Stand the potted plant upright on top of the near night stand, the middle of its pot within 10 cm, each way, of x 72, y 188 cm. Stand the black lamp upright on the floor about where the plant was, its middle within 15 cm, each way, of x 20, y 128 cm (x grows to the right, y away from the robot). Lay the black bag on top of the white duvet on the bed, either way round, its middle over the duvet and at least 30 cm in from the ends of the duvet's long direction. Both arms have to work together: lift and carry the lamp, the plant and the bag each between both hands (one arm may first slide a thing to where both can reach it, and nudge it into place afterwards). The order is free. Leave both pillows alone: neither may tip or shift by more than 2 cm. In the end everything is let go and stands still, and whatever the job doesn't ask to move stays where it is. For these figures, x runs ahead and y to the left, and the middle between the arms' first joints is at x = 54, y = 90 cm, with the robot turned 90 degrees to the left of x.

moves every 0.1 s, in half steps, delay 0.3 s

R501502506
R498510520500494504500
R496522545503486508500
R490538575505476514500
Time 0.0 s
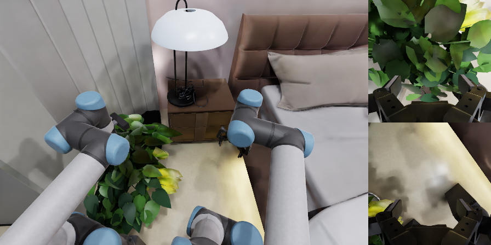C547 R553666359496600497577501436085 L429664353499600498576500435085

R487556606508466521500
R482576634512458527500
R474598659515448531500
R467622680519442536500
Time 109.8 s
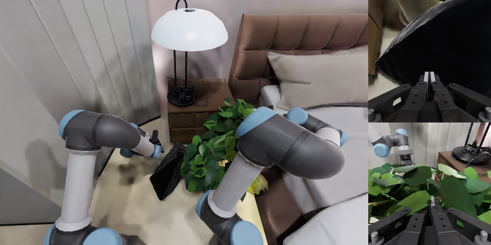C547 R583688416415545528529495596001 L468758418559581500500500400001

R324674435475486510499
R289694402471482511499
R322658413475486508499
R295668379470484507499
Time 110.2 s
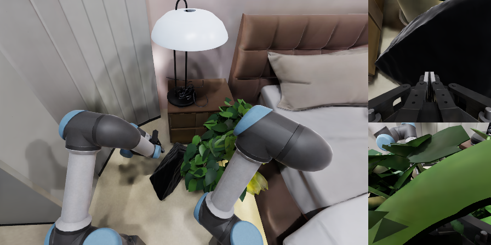C547 R565709412412544519524505597001 L468758418559581500500500400001

R349618405478488506499
R326626373474486504499
R312624342472484504499
R348598367476486504499
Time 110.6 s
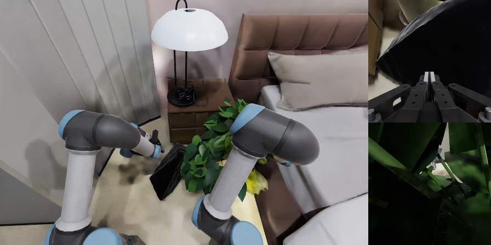C547 R542729402410542508517516597001 L468758419559581500500500400001

R340594343474484504499
R345582331474484502499
R348574321474484502499
R362562323474486500499
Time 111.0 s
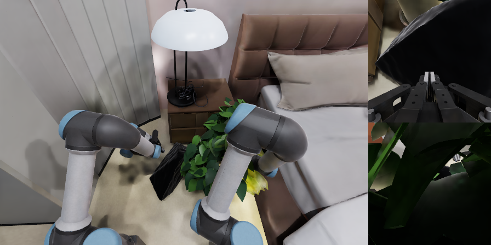C547 R520745384409541498510528596001 L468758419559581500500500400001

R386546343478488500499
R417530381484492499499
R447518420488494501499
R470510452494496501499
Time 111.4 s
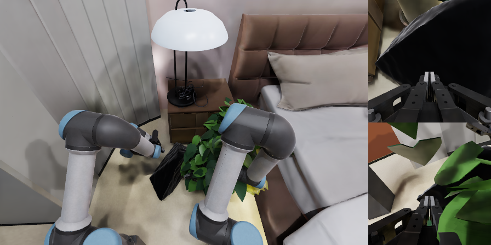C547 R502754364409540488504538593001 L468758419559581500500500400001

R484504475
R491502487
R495502494
R498502496
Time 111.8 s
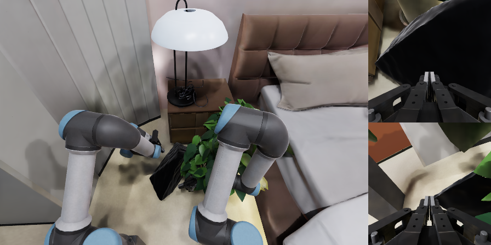C547 R496756355409539484502541591001 L468758419559581500500500400001

hold
hold
R500502502
R503508510500502498499
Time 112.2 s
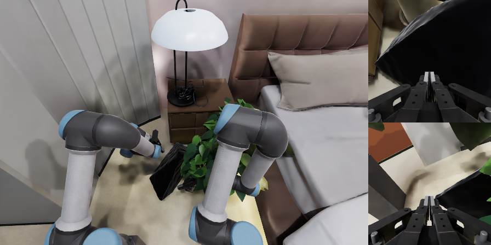C547 R496756354409539483501542591001 L468758419559581500500500400001

R508516521502506496499
R513528537503510494499
R519540553507514491499
R524550566509516489499
R529558578511520487499
R534564587513524487499
R536568593515526487499
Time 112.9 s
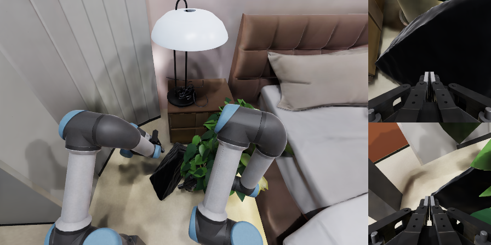C547 R497760358410542487506541591001 L468758419559581500500500400001

R539568599517528486499
R541568599519530486499
R541564599519532488499
R542560595519534488499
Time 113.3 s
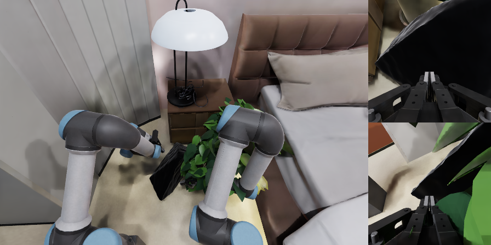C547 R500767368412547498517535592001 L468758419559581500500500400001

R540556589521534490499
R539548579521532492499
R534542571522532494499
R531536562520530496499
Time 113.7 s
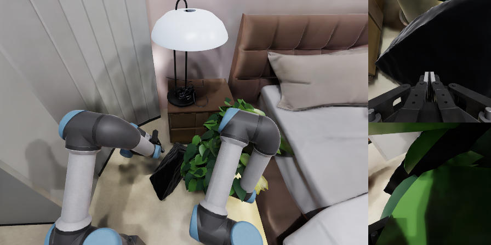C547 R505775379415551513530527591001 L468758419559581500500500400001

R529528552520528498499
R524524542518526498499
R521518534518522500499
R518514527516520501499
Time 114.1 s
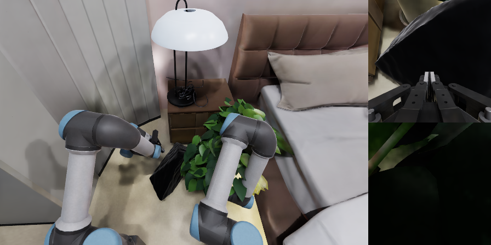C547 R508780386418551526541520589001 L468758419559581500500500400001

R514510521514516501499
R511506515512514501499
R509504511508510499499
R509502507506506499499
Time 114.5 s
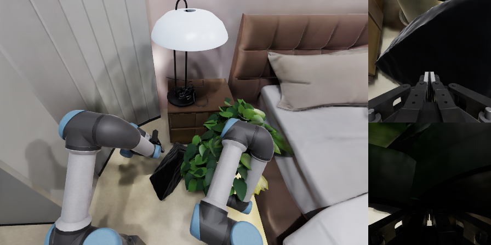C547 R510783390422549539550513585001 L468758419559581500500500400001

R506500505
R506500505
R506500505
R504500504
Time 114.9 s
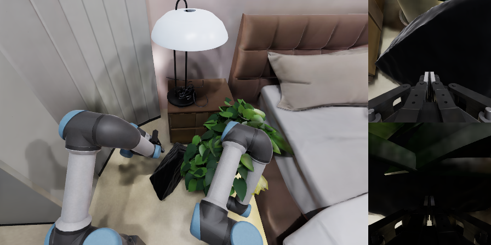C547 R511783391423548543553510584001 L468758419559581500500500400001

hold
hold
hold
hold
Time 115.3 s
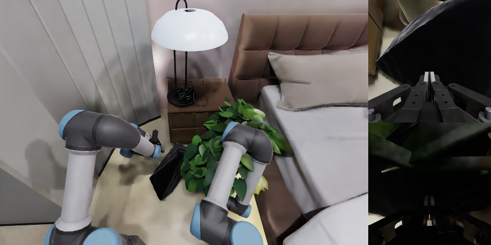C547 R512783392424547544554509584001 L468758419559581500500500400001

R494498503 L506510495
R490496505 L511520493
R490496505 L513522491
R489494507 L515530489
R489494507 L517532486
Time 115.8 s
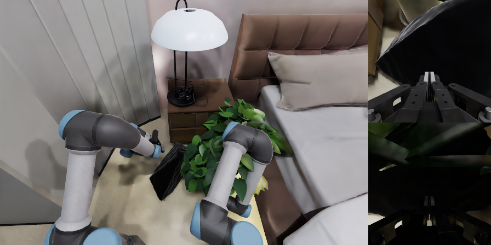C547 R511783392424547544554510584001 L468758419559581501500501400001

R489492507 L517532484
R489492509 L517532484
R489492509 L517532484
R489492509 L515530485
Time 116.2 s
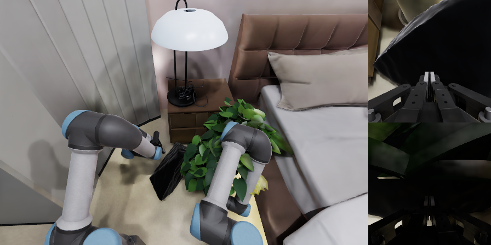C547 R510783392423547544554510584001 L469761418559581501500501400001

R489492507 L513528487
R489492507 L513526487
R489492507 L513524487
R489492509 L513522487
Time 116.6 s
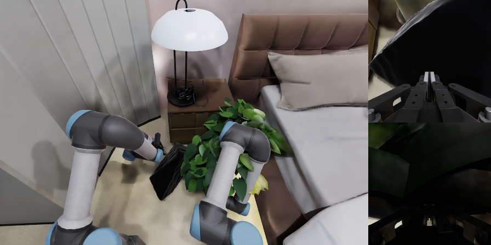C547 R509782393423547544554510584001 L471764417559581501500501400001

R489492509 L513520487
R491492507 L511518487
R491494507 L511516487
R493494507 L509514489
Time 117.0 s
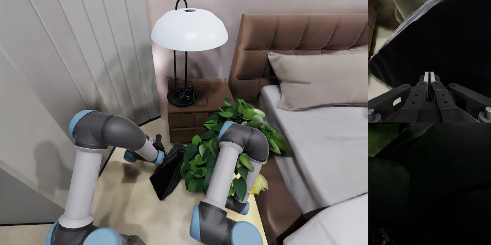C547 R508782393423547544554510584001 L473766416559581501500501400001

R493494507 L507514489
R493494507 L507512489
R493494507 L507512489
R492492505 L507510489
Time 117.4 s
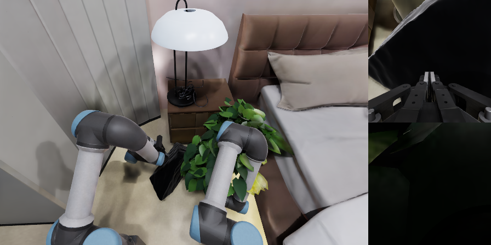C547 R507782394423547544554510584001 L474767415559581501500501400001

R492492505 L507510489
R492492505 L507510489
R492494505 L507508489
R493494507 L507508489
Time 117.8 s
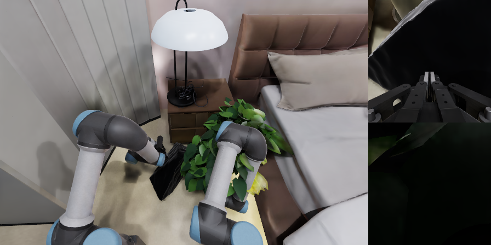C547 R506781394423547544554510584001 L475768414559581501500501400001

R493494507 L507508489
R493494507 L507510489
R493494507 L507510489
R492492505 L507510489
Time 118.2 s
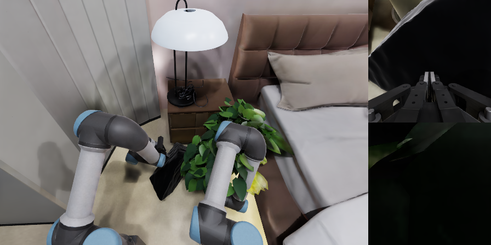C547 R506781395423547544554510584001 L476768414559581501500501400001

R492494505 L505508492
R494494505 L503508492
R496494504 L503508492
R498496502 L501508494
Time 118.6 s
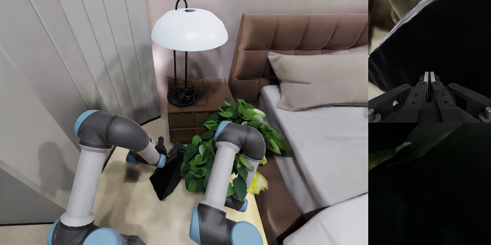C547 R505781395423547544554510584001 L476768413559581501500501400001

R498496502 L501506494
R498496502 L501506494
L499506494
L499506494
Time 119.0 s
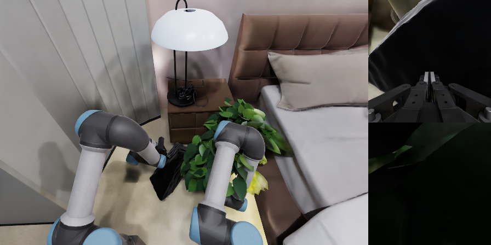C547 R505780396424547544554510584001 L477769413559581501500501400001

L499506494
L499506494
L499506494
L499506494
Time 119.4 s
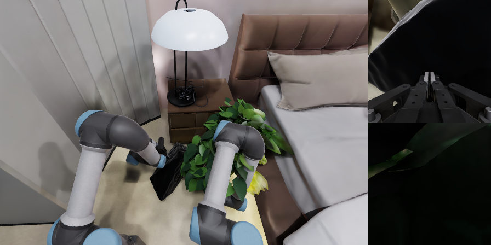C547 R504780396424547544554509584001 L477769413559581501500501400001

R498500500 L499506494
L499506494
R496500502 L500506496
R494498503 L500506496
R496498502 L500506496
R500500500 L500506496
L500506496
L499506494
L499504494
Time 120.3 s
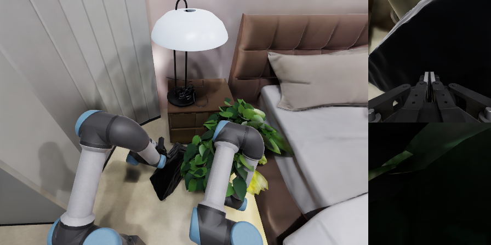C547 R504780396424548544554510584001 L477769413559581501500501400001

R494498497 L499504492
R488496495 L497504488
R481494494 L495504484
R477492492 L494504482
R477492490 L492502483
R477494488 L492502481
R477494488 L492504481
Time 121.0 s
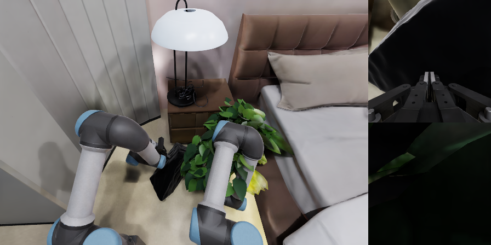C547 R503779396424548544554509584001 L476769412559581502500502400001

R479496486 L492504481
R479496486 L492504481
R479496486 L492504481
R481496486 L494504480
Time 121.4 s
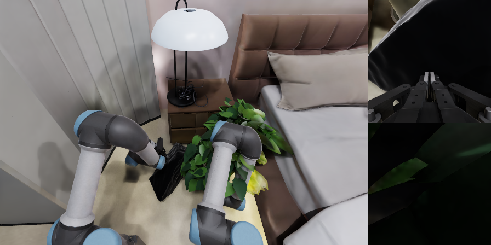C547 R501779395424548544555509583001 L475769412559581502501502400001

R481496488 L494504480
R483496487 L496504482
R485498489 L499504484
R485498489 L499504484
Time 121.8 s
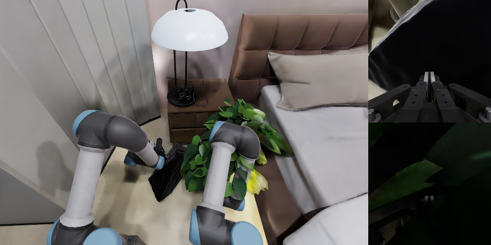C547 R500779394424548544555509583001 L473769411559581502501502400001

R485498489 L499504484
R485498489 L498504482
R485498489 L498504482
R485498489 L498504482
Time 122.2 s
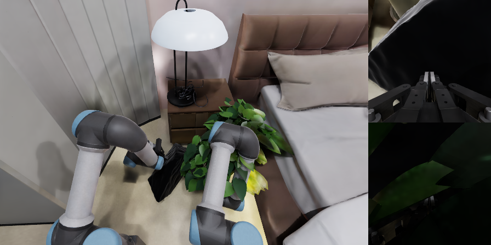C547 R499779394424548544555509583001 L473769410559581502501502400001

R485498489 L498504482
R485498489 L498504482
R485498489 L498504482
R485498489 L498504482
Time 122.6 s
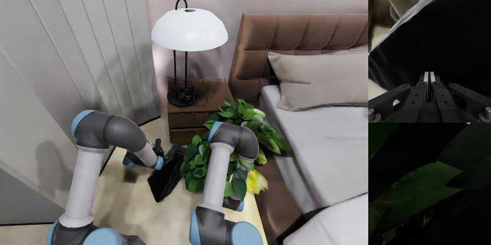C547 R498779393424548544555509583001 L472769410558581502501502400001

R487498489 L501504484
R487498491 L503504484
R489498491 L503504486
R489498493 L505504486
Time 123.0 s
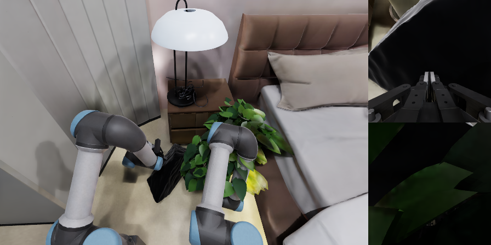C547 R498779393424548544555509583001 L471769409558581502501502400001

R491498493 L505504486
R491498493 L505504488
R491496493 L505504488
R491496493 L505504488
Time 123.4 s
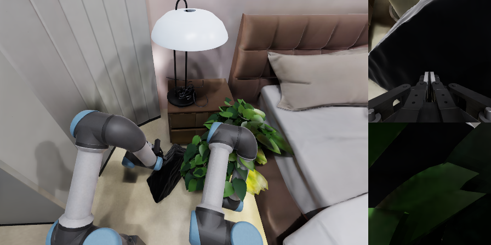C547 R497779392424548544555509583001 L471769409558581502501502400001

R491496493 L505504488
R483498485 L494504480
R474498478500496502499 L484502475
R470498475 L479502472
R463498471 L473504470
R457498470 L469504469
R453500468 L465504467
R455500470 L467504469
R451500472 L463506471
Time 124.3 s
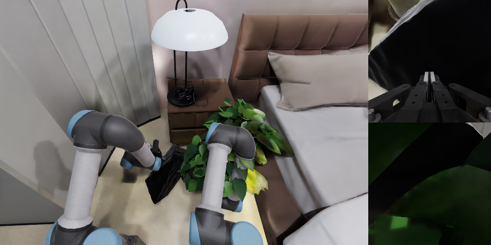C547 R495779390424548544554509584001 L468768407559581502501502400001

R452500476500496502499 L462506475
R448500478 L460506477
R450500482 L462504479
R449500486 L460506483
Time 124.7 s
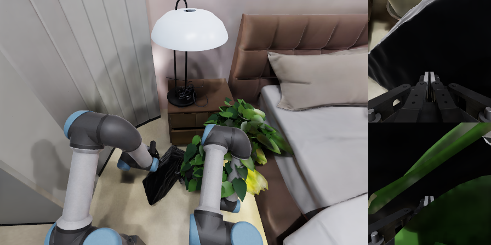C547 R489779387424548544554509584001 L463768405559581502501502400001

R447500491 L459506488
R445500495498496502499 L457506492
R448500497 L459506494
R448500501 L460506497
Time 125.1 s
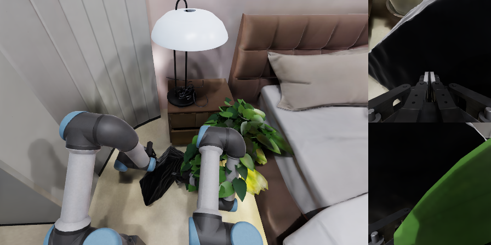C547 R485779386424548543553509584001 L459768404559581502501502400001

R448498505 L460504501
R446498507 L458504504
R449496508 L460504505
R449496512502496500499 L460504507
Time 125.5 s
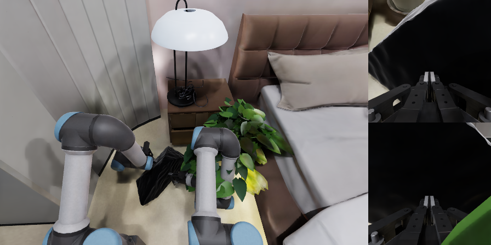C547 R479779386423548542553511584001 L453769405559581502501502400001

R449496514 L461506509
R449496516 L461506509
R451496516 L463506509
R451494518 L463506511
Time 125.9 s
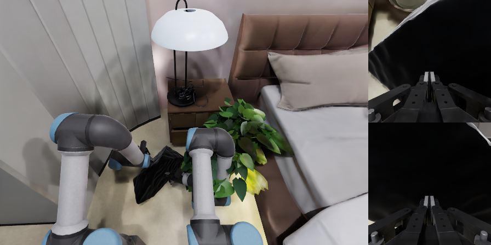C547 R474779387423548542552511585001 L449769406559581502501502400001

R454494522 L463506515
R454494524500496502499 L463506517
R456494526 L467506517
R456494528 L468506519
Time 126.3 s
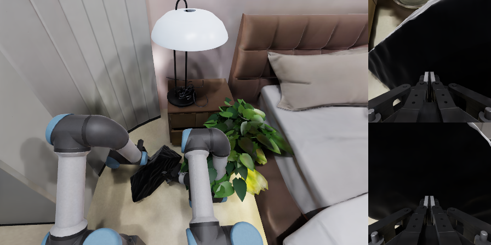C547 R468779389423548541552510585001 L444769408558581502501502400001

R456494530 L468506521
R457494532 L468506523
R459494532 L470506523
R461494534 L472506523
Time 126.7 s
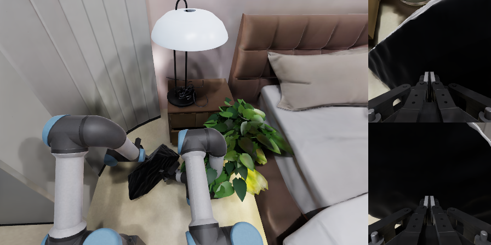C547 R463779392422548540551511585001 L438769412558581502500502400001

R461492536 L472506525
R461492536 L472506527
R463492535 L474506524
R463492535 L474506524
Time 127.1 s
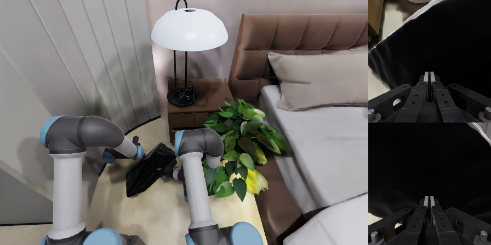C547 R459779395422548540551511585001 L434769416558581502500502400001

R463492535502496502499 L474506524
R465492535 L476508524
R467492535 L478508522
R471492531 L481508518
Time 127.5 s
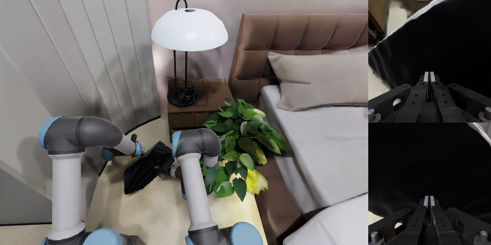C547 R455779399422548540551511585001 L431768420558581502500502400001

R472492529 L483508516
R474492526 L485508513
R476492524 L487508511
R478492522 L487508509
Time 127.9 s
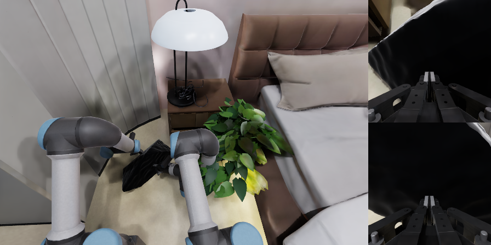C547 R452779402421548539550512586001 L428768423558581502500502400001

R480492522 L489508507
R480492520 L490508505
R482492520 L492508505
R483492518 L492508503
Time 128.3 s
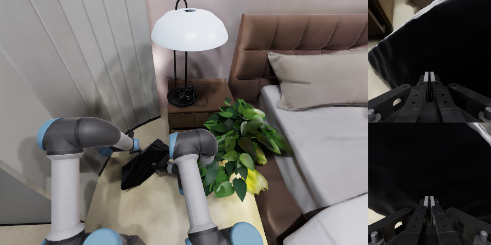C547 R449779405421548539550512586001 L426769426558581502500502400001

R485492517 L494508503
R485492515 L496508500
R487492515 L496508500
R489492513502498500499 L498508498
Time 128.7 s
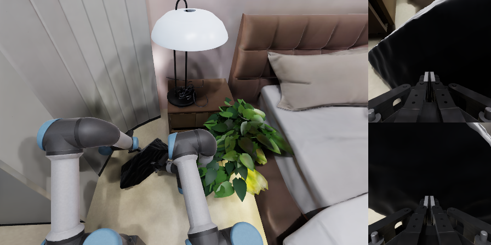C547 R448779406421548539549512586001 L424768427558581502500502400001

R489492513 L498508498
R489492513 L498508496
R489492513 L498508496
R489492513502496502499 L500508496
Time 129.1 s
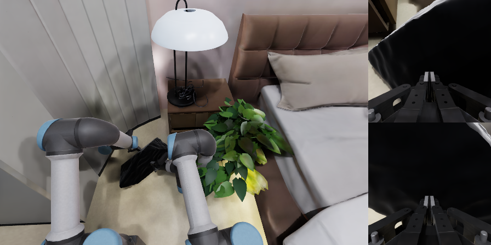C547 R447779408421548539549512586001 L423769429558581502500502400001

R491492513 L500508496
R491492511 L500508496
R491492511 L500508496
R491492511 L500508496
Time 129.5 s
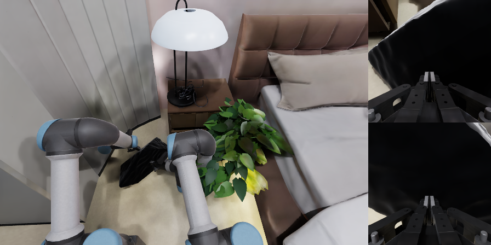C547 R446779408421548538549512586001 L422768429558581502500502400001

R491492513 L500508496
R491492513 L500508496
R491492511 L502508496
R493492509 L501508494
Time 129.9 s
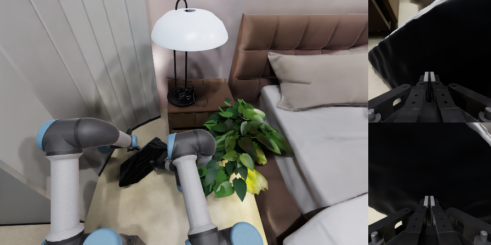C547 R445779409421548537548512587001 L422768430558581502501502400001

R495492506 L503508492
R494492505 L505508492
R494492505 L505508490
R494492505 L505508490
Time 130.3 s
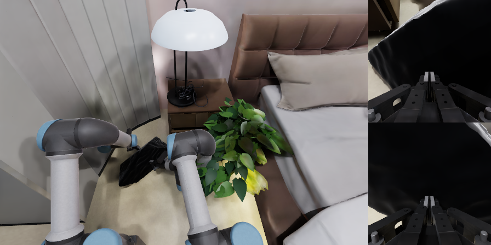C547 R445779410420548537548512587001 L421768431558581502501502400001

R494492505 L505508490
R496492504 L505508490
R496492504 L505508490
R504488498 L499498494
R509486491 L494488499
R517484482 L490478503
R517484486 L490478503
R517468484 L494462499
R515454483 L497448494
R511436485 L503436486
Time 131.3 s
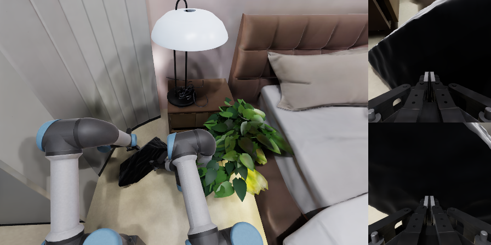C547 R445779409420547537548512587001 L421768431559581501500501400001

R507426485 L508430477
R503418488 L512428471
R501416490 L515426469
R499416490 L519428466
